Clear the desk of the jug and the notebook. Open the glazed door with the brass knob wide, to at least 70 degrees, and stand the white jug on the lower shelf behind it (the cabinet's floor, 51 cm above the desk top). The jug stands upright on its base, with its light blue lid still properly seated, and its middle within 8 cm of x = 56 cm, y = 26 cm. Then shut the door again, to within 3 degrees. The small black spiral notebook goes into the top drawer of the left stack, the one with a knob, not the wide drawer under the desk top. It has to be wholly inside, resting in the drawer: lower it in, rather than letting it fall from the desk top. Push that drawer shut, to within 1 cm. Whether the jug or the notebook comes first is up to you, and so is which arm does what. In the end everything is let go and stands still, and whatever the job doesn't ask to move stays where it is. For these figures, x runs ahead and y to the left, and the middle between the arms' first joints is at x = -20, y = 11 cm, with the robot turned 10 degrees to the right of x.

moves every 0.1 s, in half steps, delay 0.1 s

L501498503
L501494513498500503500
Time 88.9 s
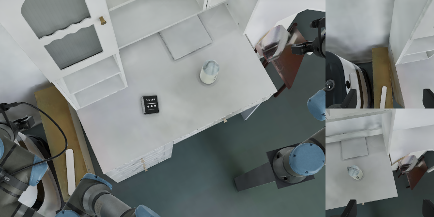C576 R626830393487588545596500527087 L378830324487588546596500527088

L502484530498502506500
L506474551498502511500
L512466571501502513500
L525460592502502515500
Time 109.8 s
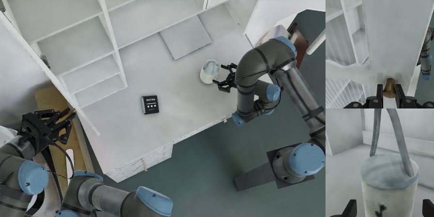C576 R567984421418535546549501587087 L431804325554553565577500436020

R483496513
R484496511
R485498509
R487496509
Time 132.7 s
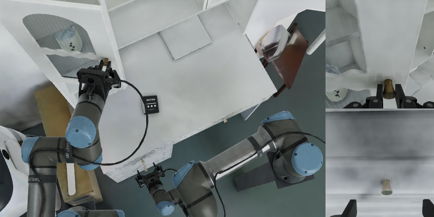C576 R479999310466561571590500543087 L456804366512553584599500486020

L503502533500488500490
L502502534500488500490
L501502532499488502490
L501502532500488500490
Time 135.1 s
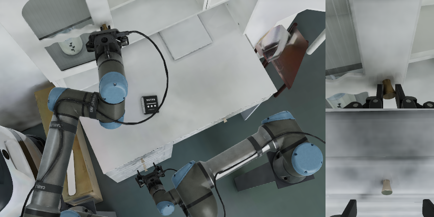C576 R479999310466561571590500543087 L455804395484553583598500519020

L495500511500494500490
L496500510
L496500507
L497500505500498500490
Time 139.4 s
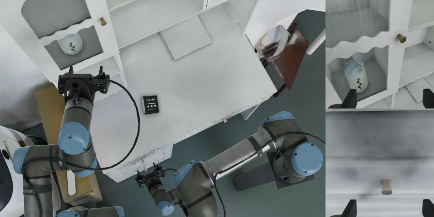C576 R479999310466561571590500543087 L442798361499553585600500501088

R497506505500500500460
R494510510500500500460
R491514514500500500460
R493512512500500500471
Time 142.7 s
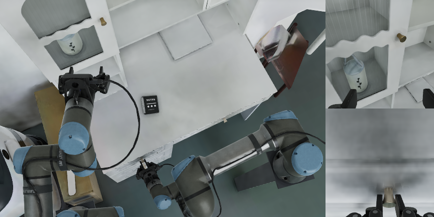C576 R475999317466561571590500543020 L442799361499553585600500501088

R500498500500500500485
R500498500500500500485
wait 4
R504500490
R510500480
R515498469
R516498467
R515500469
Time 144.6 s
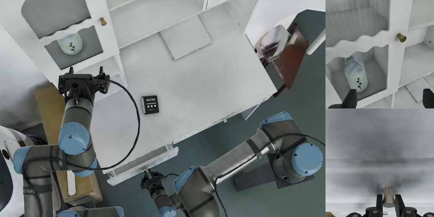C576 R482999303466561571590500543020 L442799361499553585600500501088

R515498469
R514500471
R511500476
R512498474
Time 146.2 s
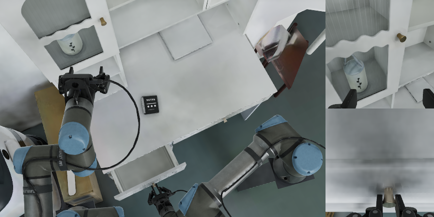C576 R491999283466561571590500543020 L442799361499553585600500501088

R515498469
R515498469
R512500474
R511500476
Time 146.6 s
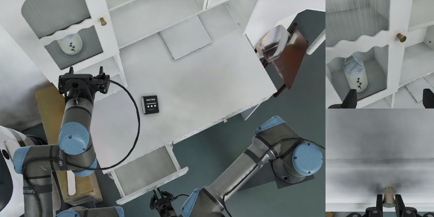C576 R494999278466561571590500543020 L442799361499553585600500501088

R510498480
R511500479
R510500480
R509500482
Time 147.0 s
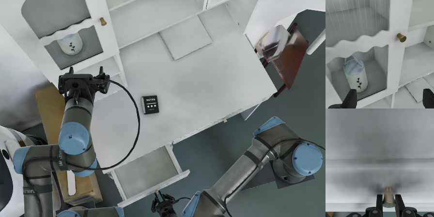C576 R495999275466561571590500543020 L442799361499553585600500501088

R509498482
R508498484
R507500485
R505500489
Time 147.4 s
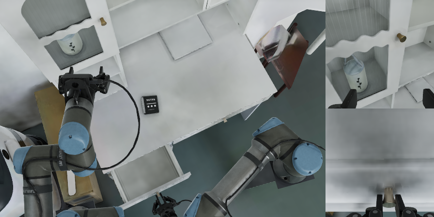C576 R497999272466561571590500543020 L442799361499553585600500501088

R505500489
R505500489
R505500489
R504500490
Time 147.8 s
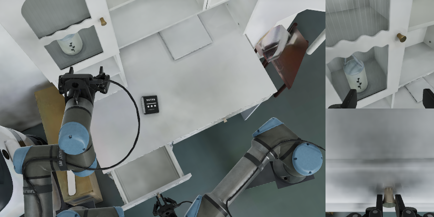C576 R497999270466561571590500543020 L442799361499553585600500501088

R504500490
R504500490
R504500490
R505500492
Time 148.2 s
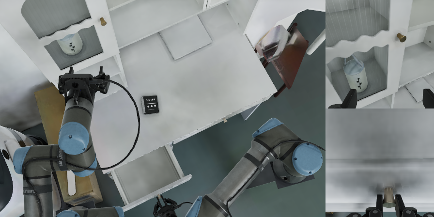C576 R498999269466561571590500543020 L442799361499553585600500501088

R505500492
R504500490
R504500493
R504500493
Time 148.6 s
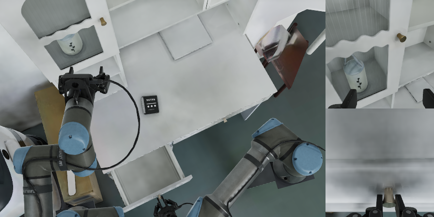C576 R498999268466561571590500543020 L442799361499553585600500501088

R504500493
R503498492
R503500492
R503500495
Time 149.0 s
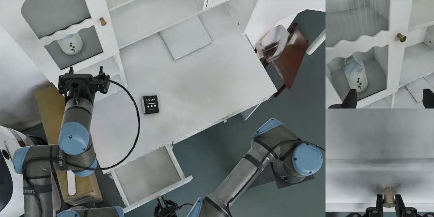C576 R499999268466561571590500543020 L442799361499553585600500501088

R502500497
hold
hold
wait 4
R501498498500500500540
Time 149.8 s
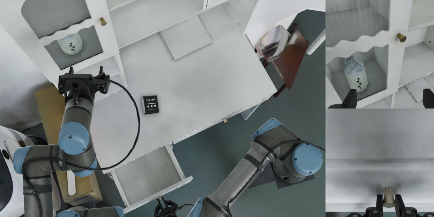C576 R499999267466561571590500543020 L442799361499553585600500501088

R501498498500500500540
R501498498500500500540
R498498496500500500540
R498498496500500500540
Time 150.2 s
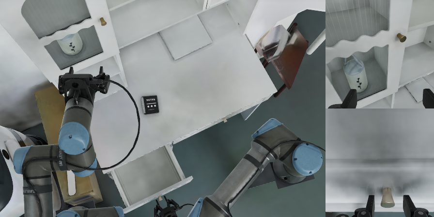C576 R499999267466561571590500543048 L442799361499553585600500501088

R498500496500500500533
R499500497500500500522
R501500498500500500510
hold
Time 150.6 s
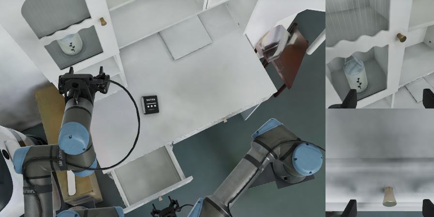C576 R499999267466561571590500543087 L442799361499553585600500501088

hold
hold
hold
R494486494492504497500
R486448481478512491500
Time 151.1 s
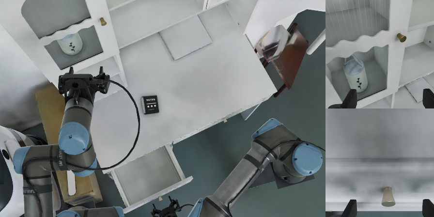C576 R499999267466561571590500543087 L442799361499553585600500501088

R476394466456522484500
R472348454442526480500
R473324450434526482500
R482334458441518484500
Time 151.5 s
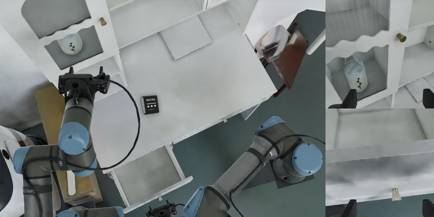C576 R496999260481581555595501531087 L442799361499553585600500501088

R488380474456512491500
R496444491479504496500
R498486499
hold
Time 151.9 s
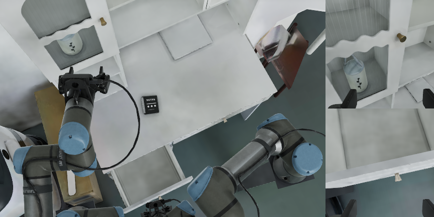C576 R494999256489593534597502524087 L442799361499553585600500501088

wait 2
R494500513
R479500544499500497500
R457500591497502493500
R437498640494504491500
R431498684492506490500
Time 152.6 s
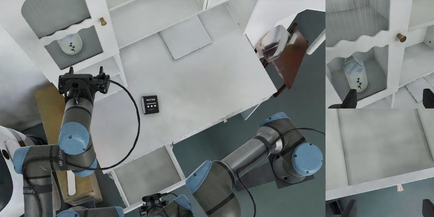C576 R489999265491594533597501524087 L442799361499553585600500501088

R433496725489506491500
R443496755486506491500
R458492779487506494500
R478492789488506497500
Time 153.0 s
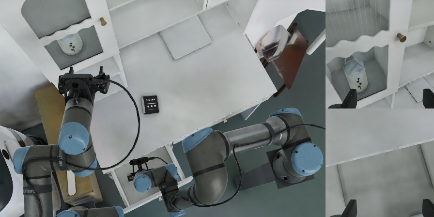C576 R477999306497596527598497520087 L442799361499553585600500501088

R502490792488504500500
R522490779488504500500
R540488755490502501500
R547490714494502501500
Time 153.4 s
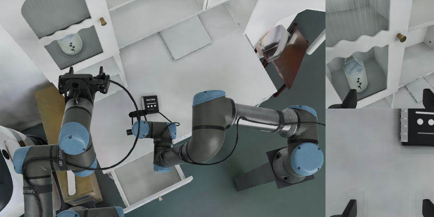C576 R477999357498598520598498518087 L442799361499553585600500501088

R547494662496502502500
R533498601
R517502544
R507504511
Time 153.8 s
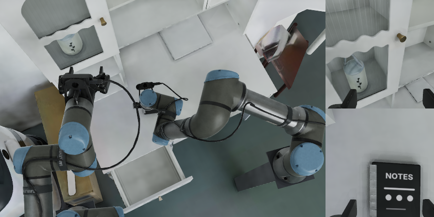C576 R483999384497598518599500516087 L442799361499553585600500501088

R503506499
R503506499
R503506499
hold
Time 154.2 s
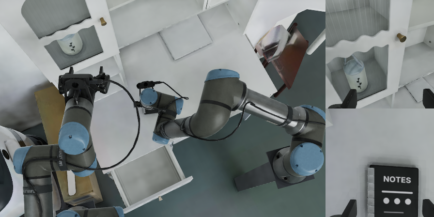C576 R484999384497598518599500516087 L442799361499553585600500501088

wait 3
R503506502
R505512503500502500500
R507516504500504500500
R508516503
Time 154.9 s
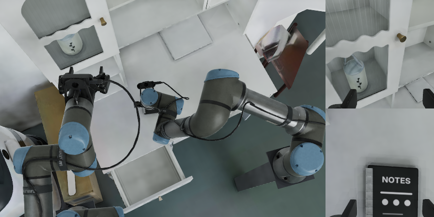C576 R484999385498598518599500516087 L442799361499553585600500501088

R508514503500504500500
R505512503
R503512502
R501510503
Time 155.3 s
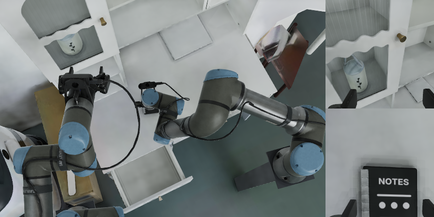C576 R485999385498598517599500514087 L442799361499553585600500501088

R501510503
R501508503
R501508503
R501508503
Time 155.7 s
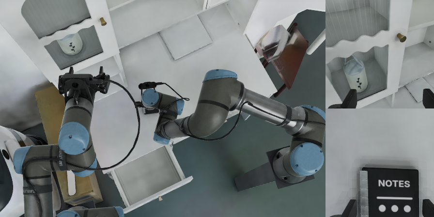C576 R485999385498598517599500514087 L442799361499553585600500501088

R499508502
R499506502
R500506500
R502506501
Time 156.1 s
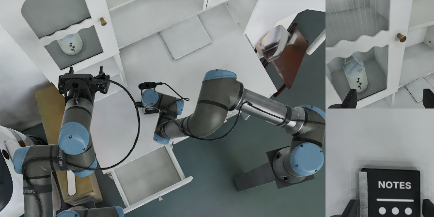C576 R485999386498598517599500514087 L442799361499553585600500501088

R502506501
R499504502
R499504502
R501506503
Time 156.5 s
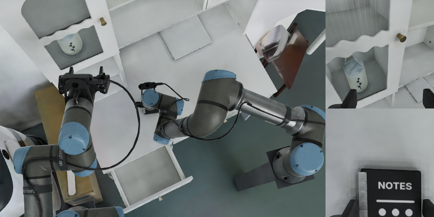C576 R485999386498598518599500514087 L442799361499553585600500501088

R502506501
R501506503
R499506502
R499504502
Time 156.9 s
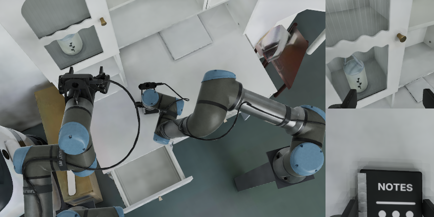C576 R485999386498598517599500514087 L442799361499553585600500501088

hold
hold
hold
hold
R502500501500502500479
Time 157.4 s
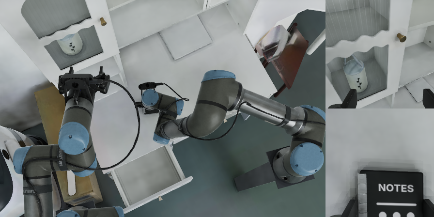C576 R485999386498598517599500514087 L442799361499553585600500501088

R502500501500502500479
R502500501500502500480
R503494499500500500484
R498496499500500500484
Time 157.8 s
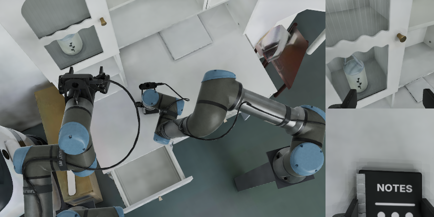C576 R486999386498598517599500513082 L442799361499553585600500501088

R501496498500500500484
R497496501
R496496500
R496496500
R496496500
R498484496
R502474494
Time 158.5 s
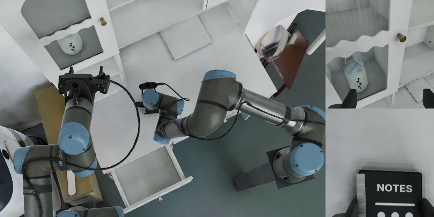C576 R486999386498598517599500513082 L442799361499553585600500501088

R504466490
R506468490
R505468489
R506468490
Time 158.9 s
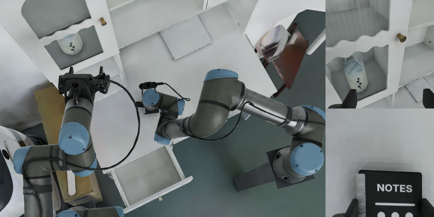C576 R486999385498598518599500513082 L442799361499553585600500501088

R504468490
R506468490
R504478493
R503490495
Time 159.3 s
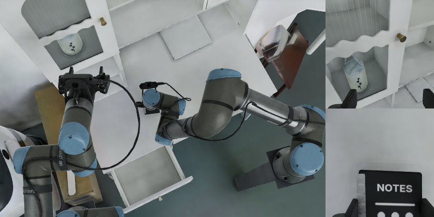C576 R487999383498598518599500513082 L442799361499553585600500501088

hold
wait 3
R495500478
R478502420498498499490
R457504336
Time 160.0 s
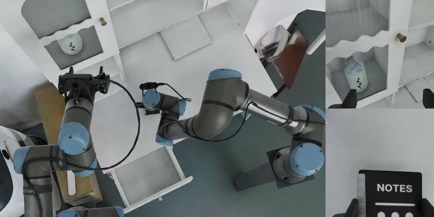C576 R487999380498598517599500513082 L442799361499553585600500501088

R450504260498496499490
R463506211500496500490
R484504192500494500490
R497504299
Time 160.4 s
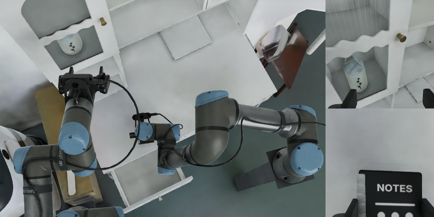C576 R479999338498599517599499515082 L442799361499553585600500501088

R513500314499496502490
R525502322
R538502287502496501490
R531500366
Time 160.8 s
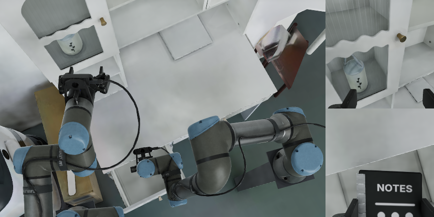C576 R482999300497599517598500518082 L442799361499553585600500501088

R515500439
R504500486
hold
hold
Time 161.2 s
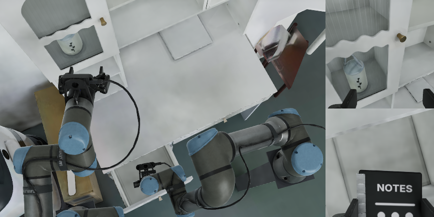C576 R485999288497598518598500518082 L442799361499553585600500501088

hold
R496516502
R488556504
R479614508
R477666514
R486700522
R502712530
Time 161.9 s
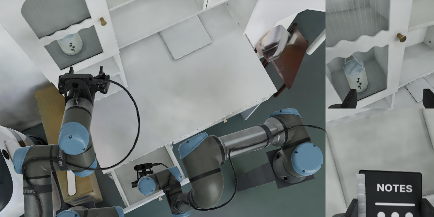C576 R481999290497598517598500518082 L442799361499553585600500501088

R517702532
R526668530
R522612521
R514554511
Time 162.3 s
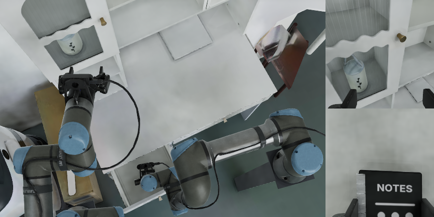C576 R483999295497598517598500518082 L442799361499553585600500501088

R505516503
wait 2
R503502502
R503502502
hold
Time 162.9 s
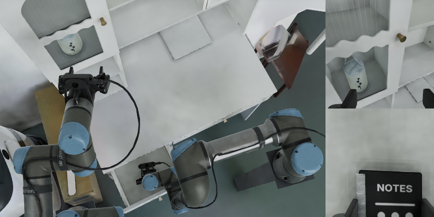C576 R484999296497598517598500518082 L442799361499553585600500501088

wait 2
R500504500
R500508500
R500510500
R499508502
R499506502
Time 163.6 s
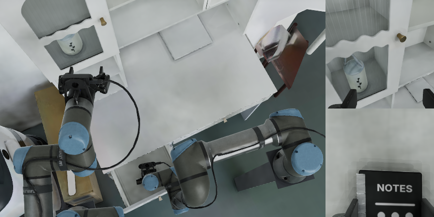C576 R485999296497598517598500518082 L442799361499553585600500501088

R499506502
R500506500
R499506502
R499506502
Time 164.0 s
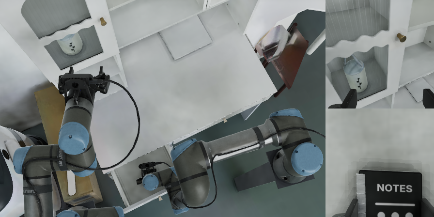C576 R485999296497598517598500518082 L442799361499553585600500501088

R499506502
R500506500
R500504500
R500504500
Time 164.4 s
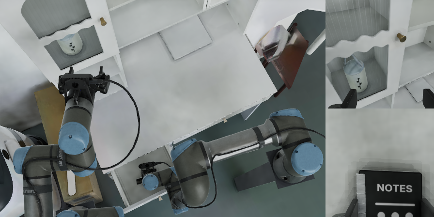C576 R485999296497598517598500518082 L442799361499553585600500501088

R497504501
R497506501
R499506502
hold
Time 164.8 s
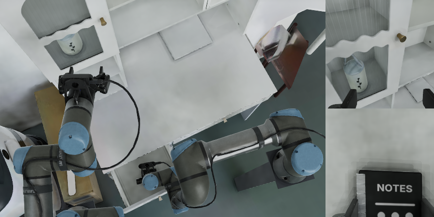C576 R484999296497598517598500518082 L442799361499553585600500501088

hold
hold
hold
R500500500500500500514
R500498500500500500506
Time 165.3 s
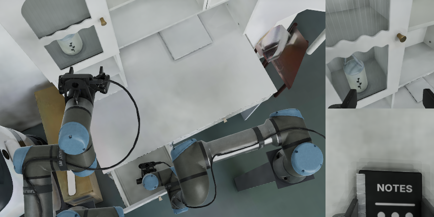C576 R485999297497598517598500518082 L442799361499553585600500501088

R500498500500500500506
hold
hold
hold
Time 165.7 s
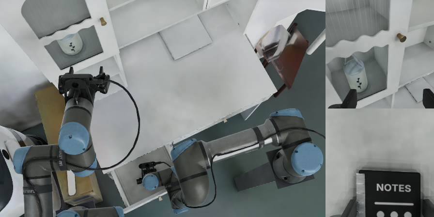C576 R485999297497598518598499518087 L442799361499553585600500501088

R488480493503498502500
R464426470513494501500
R436348440527490505500
R419274411538484507500
R421224393544480513500
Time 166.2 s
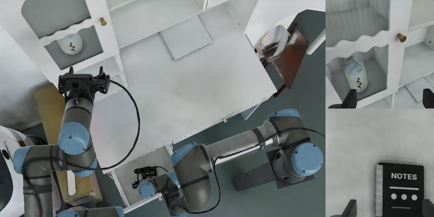C576 R478999291495596528597499523087 L442799361499553585600500501088

R453310425530486509500
R467304425530486512500
R481302429529486514500
R482260413534482517500
